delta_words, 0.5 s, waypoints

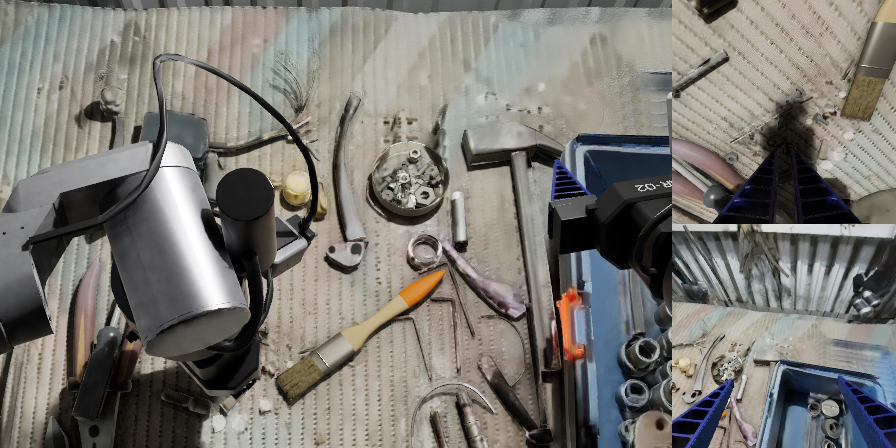R 220 639 301, -15 57 81, 98 1 17, 103. L -115 814 186, 0 100 0, 70 0 -72, 15. Camera 831, 0 93 36, 100 0 0

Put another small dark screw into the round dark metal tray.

L down 3 tipaway 0 close 15
